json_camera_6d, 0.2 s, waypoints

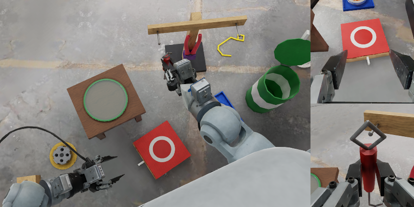R 31 -134 920, -43 -65 63, 88 -46 13, 18. L -118 201 958, 70 -15 70, 40 89 -22, 59. Camera 1200, 0 -24 -97
{"right": {"position": [0.031, -0.134, 0.920], "rotation": [-0.210, -0.607, -0.767, 0.876, -0.465, 0.128], "gripper": 0.018}, "left": {"position": [-0.118, 0.201, 0.958], "rotation": [0.586, -0.433, -0.685, 0.403, 0.889, -0.218], "gripper": 0.059}}

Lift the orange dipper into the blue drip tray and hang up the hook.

{"right": {"position": [0.018, -0.139, 0.928], "rotation": [-0.190, -0.618, -0.763, 0.898, -0.424, 0.120], "gripper": 0.000}, "left": {"position": [-0.117, 0.200, 0.958], "rotation": [0.585, -0.433, -0.686, 0.403, 0.889, -0.218], "gripper": 0.060}}
